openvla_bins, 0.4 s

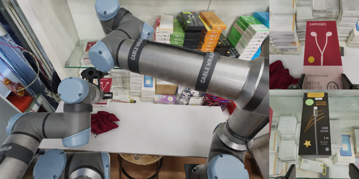R -75 -196 737, 3 17 98, 100 1 -3, 88. L -161 34 699, 3 11 99, 100 1 -3, 62. Camera 773, -2 -66 -75

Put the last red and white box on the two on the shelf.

131 129 121 128 128 128 255 117 117 122 127 126 126 69
